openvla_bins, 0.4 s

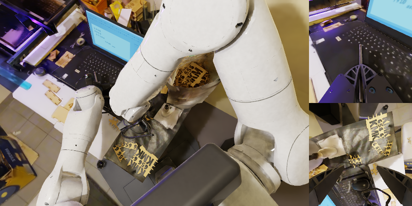R -74 68 722, 0 32 95, -78 60 -20, 89. L -294 -95 893, -19 -34 92, 96 -28 10, 7. Camera 848, 0 -32 -95

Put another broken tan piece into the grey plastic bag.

128 129 147 128 126 125 255 128 128 128 128 128 128 0
